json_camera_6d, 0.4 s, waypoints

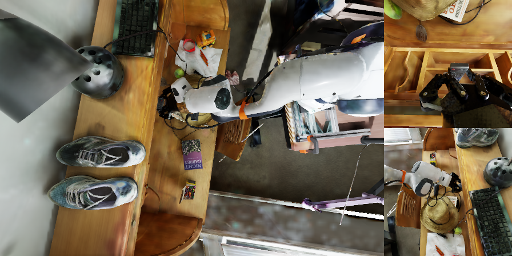R -154 -109 696, -74 -7 67, -14 99 -6, 49. Camera 944, 0 -6 -100
{"arm": {"position": [-0.154, -0.109, 0.696], "rotation": [0.658, 0.142, 0.740, -0.145, 0.988, -0.061], "gripper": 0.049}}

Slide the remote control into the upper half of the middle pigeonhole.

{"arm": {"position": [-0.163, -0.110, 0.698], "rotation": [0.673, 0.138, 0.727, -0.143, 0.988, -0.055], "gripper": 0.009}}
